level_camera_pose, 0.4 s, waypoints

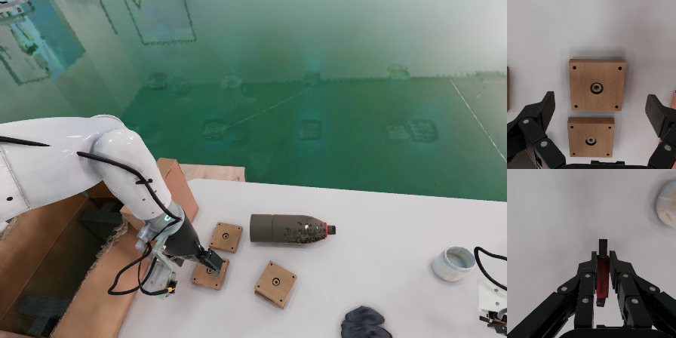R 408 638 109, -1 99 17, 37 -15 92, 13. L -207 630 238, 0 100 -1, -96 0 28, 94. Camera 712, -9 75 66, 99 12 0
R602660277499599517537485592013 L448657309500600499404500528094

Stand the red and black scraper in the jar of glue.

R609642290489588546564472571000 L448657309500600499404500528095
